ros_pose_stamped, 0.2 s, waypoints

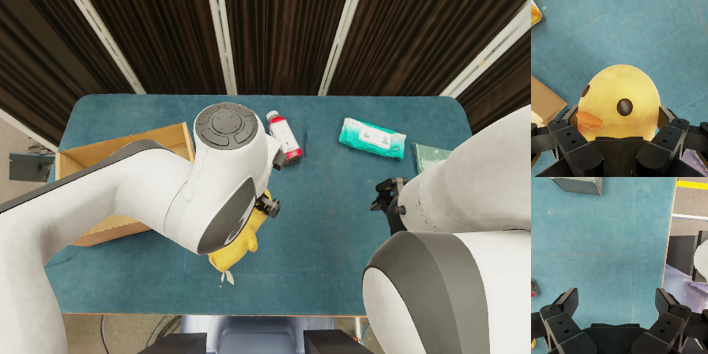R 329 -245 306, -2 -2 -100, -100 -2 2, 85. L 422 -8 189, 0 -2 -100, -52 -86 2, 80. Camera 266 -38 757, 36 -1 -93, -2 -100 0
right_pose: {position: {x: 0.3289, y: -0.2445, z: 0.3064}, orientation: {x: 0.714, y: -0.700, z: 0.001, w: 0.015}}
right_gripper: {position: 0.0850}
left_pose: {position: {x: 0.4225, y: -0.0076, z: 0.1890}, orientation: {x: 0.963, y: -0.268, z: 0.005, w: 0.010}}
left_gripper: {position: 0.0802}

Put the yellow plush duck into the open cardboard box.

left_pose: {position: {x: 0.4475, y: 0.0514, z: 0.2237}, orientation: {x: 0.956, y: -0.293, z: -0.001, w: 0.002}}
left_gripper: {position: 0.0405}
